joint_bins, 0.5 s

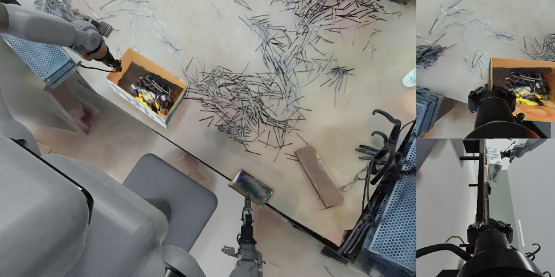R joints -86 58 16 52 -84 20 72, 282 -308 9, 87 50 -1, 1 0 100, 15. L joints 127 39 -41 -92 -137 23 -9, 426 423 91, 14 -2 -99, 8 -100 4, 7. Camera 171 -185 1155, 19 12 -97, 54 -84 0

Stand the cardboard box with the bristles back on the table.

128 128 128 128 128 128 128 1 140 135 128 135 125 121 135 0
